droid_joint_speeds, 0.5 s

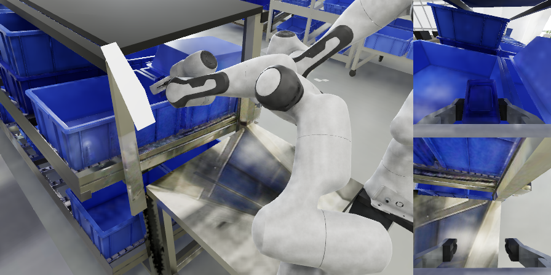R joints -7 2 19 -138 -2 148 53, 509 -198 208, 14 2 -99, 8 -100 -1, 66. L joints -53 54 48 -86 -25 173 23, 806 80 269, 80 11 -59, 15 -99 1, 41. Camera -106 695 843, 58 -54 -61, -68 -73 0

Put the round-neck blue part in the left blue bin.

[0.00, 0.00, 0.00, 0.00, 0.00, 0.00, 0.00, 0.15, 0.24, 0.19, 0.09, 0.46, 0.19, -0.69, -0.03, 1.00]
